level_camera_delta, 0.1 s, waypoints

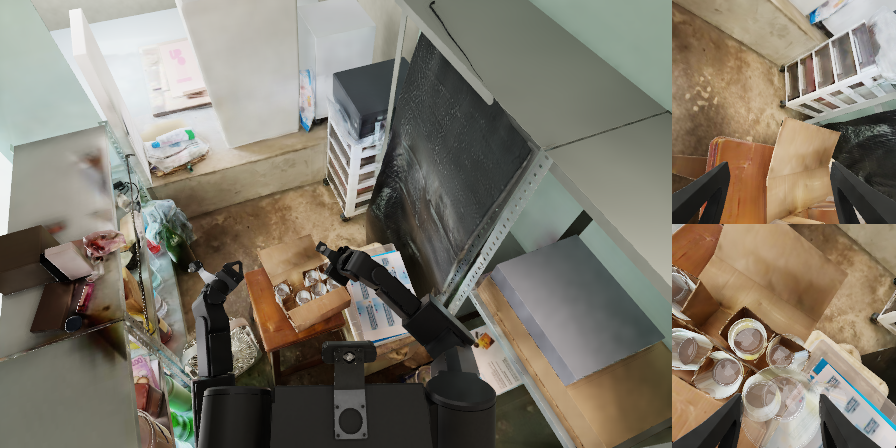R 8 1129 589, -40 81 42, 50 -19 84, 49. L -298 1145 580, 20 48 86, 66 -71 24, 66. Camera 1289, 1 84 55, 100 -2 0

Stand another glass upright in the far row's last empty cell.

R446494499501493498489 L499501499500501501501
